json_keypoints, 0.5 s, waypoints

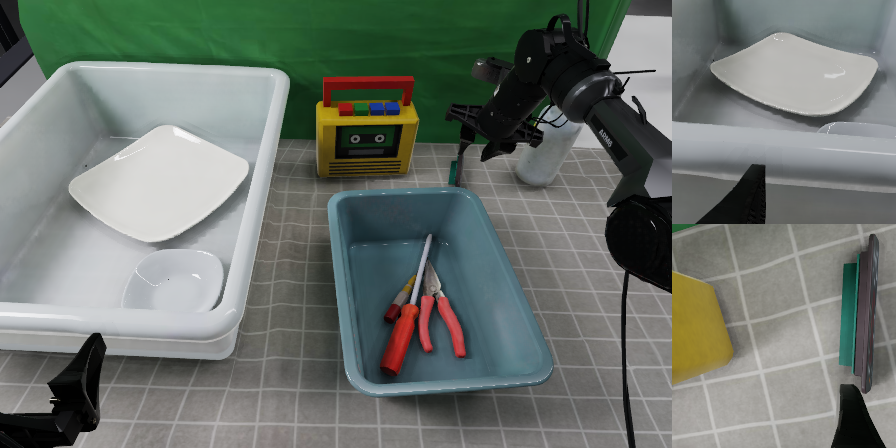R 578 -202 94, 37 7 -93, -22 -96 -16, 34. L 182 298 159, 97 1 -24, 2 -100 4, 100. Camera 18 42 516, 67 -2 -74, 0 -100 4
{"right": {"points": [533.3, -210.1, 205.2, 583.9, -175.4, 98.5, 571.9, -227.7, 89.7]}, "left": {"points": [65.5, 297.0, 187.9, 183.1, 238.4, 161.0, 180.6, 358.0, 156.1]}}

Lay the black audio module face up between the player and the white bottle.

{"right": {"points": [533.6, -210.1, 204.9, 584.3, -174.9, 98.3, 571.9, -228.1, 89.2]}}
